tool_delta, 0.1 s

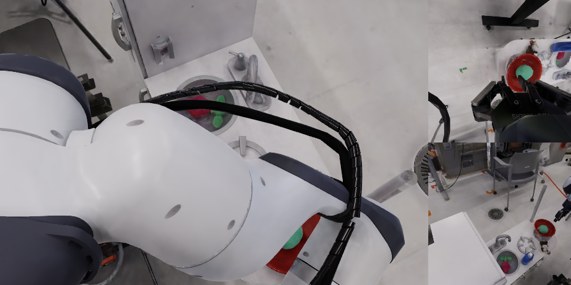R 173 854 40, -13 95 27, -35 -30 89, 42. Camera 981, 0 94 34, 100 0 0

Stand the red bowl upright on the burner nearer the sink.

R487498495500498499501
